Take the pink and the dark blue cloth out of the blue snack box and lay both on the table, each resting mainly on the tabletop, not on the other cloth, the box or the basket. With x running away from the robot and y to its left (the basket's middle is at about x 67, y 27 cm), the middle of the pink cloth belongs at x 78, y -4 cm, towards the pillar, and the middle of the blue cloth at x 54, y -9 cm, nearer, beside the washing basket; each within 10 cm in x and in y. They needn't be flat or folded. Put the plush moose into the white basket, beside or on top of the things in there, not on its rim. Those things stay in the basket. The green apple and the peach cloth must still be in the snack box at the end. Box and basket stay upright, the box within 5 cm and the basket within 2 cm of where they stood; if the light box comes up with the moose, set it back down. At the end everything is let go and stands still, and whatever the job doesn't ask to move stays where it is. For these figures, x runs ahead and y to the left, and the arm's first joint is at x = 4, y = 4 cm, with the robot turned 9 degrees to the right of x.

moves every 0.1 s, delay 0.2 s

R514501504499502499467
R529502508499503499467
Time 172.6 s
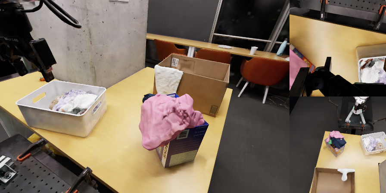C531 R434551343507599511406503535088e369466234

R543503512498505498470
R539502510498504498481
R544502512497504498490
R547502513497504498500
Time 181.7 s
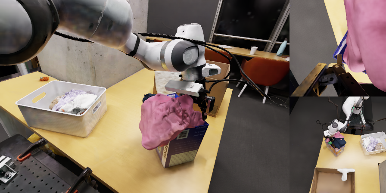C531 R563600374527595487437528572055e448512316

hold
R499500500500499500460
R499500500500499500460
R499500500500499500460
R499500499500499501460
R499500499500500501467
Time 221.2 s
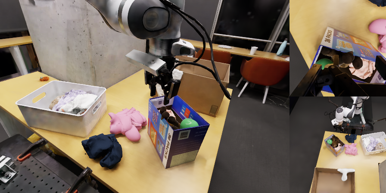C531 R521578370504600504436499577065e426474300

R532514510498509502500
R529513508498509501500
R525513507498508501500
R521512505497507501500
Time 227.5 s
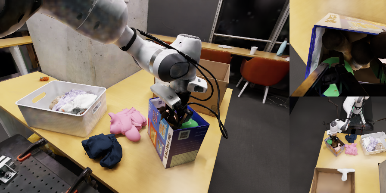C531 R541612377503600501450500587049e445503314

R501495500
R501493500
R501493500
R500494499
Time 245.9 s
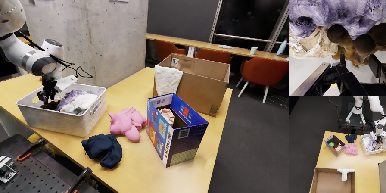C531 R375625427465593507481500402046e406490331

R513430494
R509432492
R505434491
R503436492
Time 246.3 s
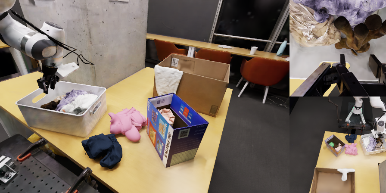C531 R379606428465593507482501402046e405481324

R501457493
R500476495
R500494496
R499503497
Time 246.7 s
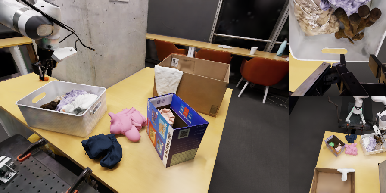C531 R381588427466594507482501402046e402474316

R500505498
R500504500
R500502502
R500501503
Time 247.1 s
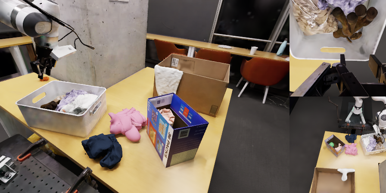C531 R381587425466594506482500402046e402472314

R499501504
R499501504
R499502504
R500502503
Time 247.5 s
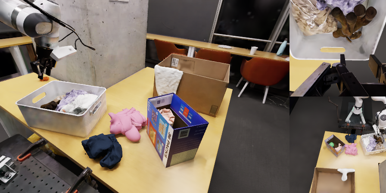C531 R381587425465593506481499402046e402472314

R500501502
hold
hold
hold
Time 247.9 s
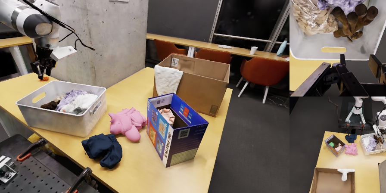C531 R381588426465593507480500402046e402473314

hold
hold
hold
hold
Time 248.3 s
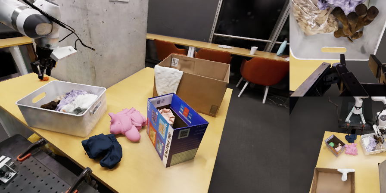C531 R381588426465593507480500402046e402473314

hold
hold
hold
hold
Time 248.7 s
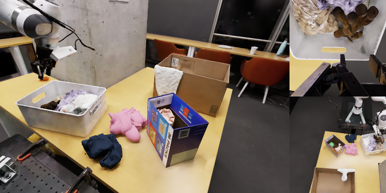C531 R381588426465593507480500402046e402473314

hold
hold
hold
hold
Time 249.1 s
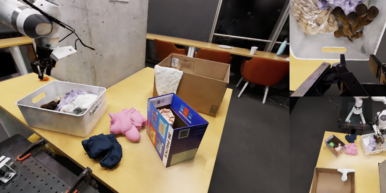C531 R381588426465593507480500402046e402473314

done
